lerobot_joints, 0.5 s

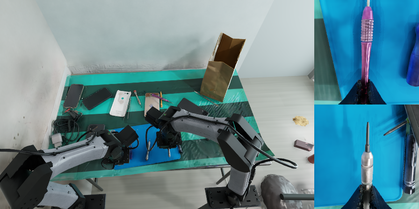R joints 49 107 74 -59 0 48, 215 -66 41, -2 -3 -100, 1 -100 3, 9. L joints -47 84 44 -47 -7 -47, 171 153 24, 12 4 -99, -1 -100 -4, 8. Camera -109 5 864, 56 -3 -83, -6 -100 0
{"right_j1.pos": 48.7, "right_j2.pos": 106.8, "right_j3.pos": 73.7, "right_j4.pos": -58.6, "right_j5.pos": 0.1, "right_j6.pos": 47.6, "right_grip.pos": 9, "left_j1.pos": -47.3, "left_j2.pos": 83.8, "left_j3.pos": 44.2, "left_j4.pos": -46.9, "left_j5.pos": -6.7, "left_j6.pos": -46.9, "left_grip.pos": 8}

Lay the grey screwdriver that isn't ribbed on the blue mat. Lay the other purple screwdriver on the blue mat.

{"right_j1.pos": 49.9, "right_j2.pos": 108.0, "right_j3.pos": 71.8, "right_j4.pos": -53.9, "right_j5.pos": -0.2, "right_j6.pos": 49.4, "right_grip.pos": 0, "left_j1.pos": -47.0, "left_j2.pos": 82.5, "left_j3.pos": 43.2, "left_j4.pos": -43.4, "left_j5.pos": -8.7, "left_j6.pos": -47.0, "left_grip.pos": 0}
